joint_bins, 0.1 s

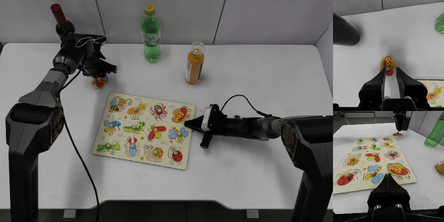R joints 8 130 -53 -78 -54 20, 362 -78 17, 24 85 -46, 96 -27 0, 0. L joints -10 140 -120 -1 62 0, 531 225 41, 20 -5 -98, -13 -99 2, 26. Camera 9 -3 847, 44 0 -90, 1 -100 1

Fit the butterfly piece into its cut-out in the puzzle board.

128 128 128 128 128 128 0 128 128 128 128 128 128 70
